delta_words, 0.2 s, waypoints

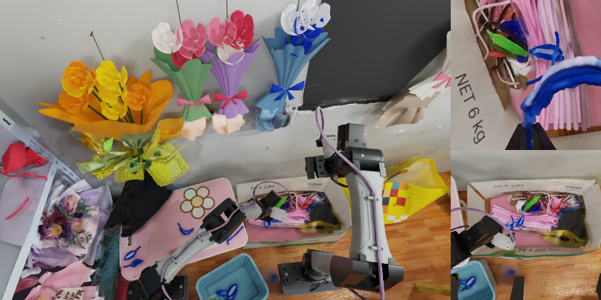R 299 684 396, -4 90 44, 100 0 8, 90. L 196 1172 431, 37 88 29, -25 40 -88, 4. Camera 1455, -2 82 57, 100 3 0

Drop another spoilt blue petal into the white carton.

R right 0 L left 1 down 13 away 2 tipaway 1 cw 1 tipright 1 close 4
